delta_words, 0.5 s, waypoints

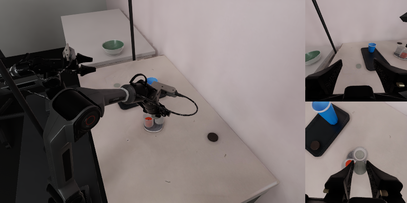R 18 607 572, 21 89 41, 89 0 -46, 35. L -310 537 840, 89 26 37, 39 1 -92, 94. Camera 702, 0 69 73, 100 0 0

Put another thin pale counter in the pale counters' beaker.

R right 13 up 1 away 19 tipright 1 close 13 L right 0 tipaway 0 open 1
